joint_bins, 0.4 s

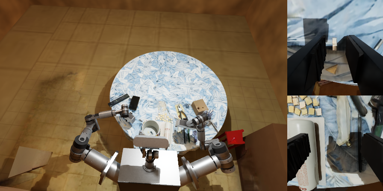R joints 141 -81 -79 -120 22 136 37, 318 -261 114, 22 11 -97, -12 -98 -14, 71. L joints 18 71 -34 -89 -57 96 -45, 377 197 20, -1 -1 -100, -55 -83 1, 27. Camera -123 20 1351, 51 3 -86, 6 -100 -1

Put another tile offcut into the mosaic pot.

128 128 128 128 128 128 128 248 129 128 131 129 129 124 134 2
